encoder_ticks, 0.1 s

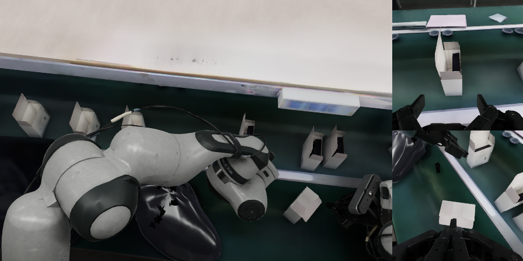R joints 32 -54 -78 -162 -27 138 -75, 352 -403 183, 29 49 -82, 86 -50 0, 0. L joints -16 34 -35 -115 103 136 -124, 519 -152 112, 74 -5 -67, -8 -100 -1, 89. Camera 47 -2 1130, 48 3 -88, 11 -99 2
2407,1431,1164,204,1738,3617,1196,0,1862,2435,1655,738,3225,3592,638,89

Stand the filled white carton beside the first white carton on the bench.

2407,1431,1164,204,1738,3617,1196,0,1854,2466,1664,763,3231,3577,629,89
